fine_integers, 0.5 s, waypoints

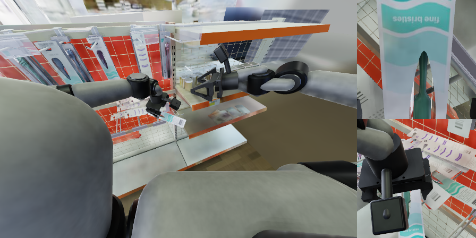R 435 -11 1021, 36 88 -31, 92 -38 0, 89. L 482 156 850, 21 0 -98, -92 33 -20, 72. Base. Camera 64 61 1222, 69 0 -72, -1 -100 0
43503,-1136,102125,-17675,-11772,-12736,8897,48167,15636,84952,-17157,24110,-1804,7158,0,0,0

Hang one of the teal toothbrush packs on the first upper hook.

43488,-1126,102124,-17663,-11777,-12732,8897,48511,17063,83270,-16952,24336,-1750,7092,0,0,4
